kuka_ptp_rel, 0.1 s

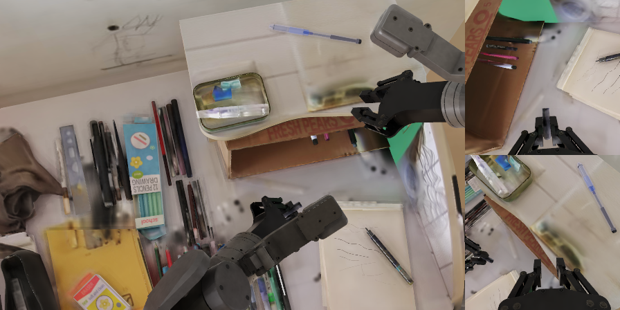R joints 31 51 -38 -105 32 54 33, 457 -124 206, 36 52 -77, 83 -56 1, 20. L joints 0 24 46 -111 12 45 -18, 353 -24 72, 52 -50 -70, -84 -46 -30, 10. Camera 150 80 905, 34 -3 -94, -8 -100 0

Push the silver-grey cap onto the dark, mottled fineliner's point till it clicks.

R: PTP_REL {A1 -7.75, A2 0.20, A3 4.07, A4 -3.98, A5 2.14, A6 1.22, A7 -6.10}
R: GRIP(21.4)
L: PTP_REL {A1 -1.30, A2 3.27, A3 1.74, A4 -0.59, A5 1.74, A6 -4.50, A7 -1.34}
L: GRIP(0.0)
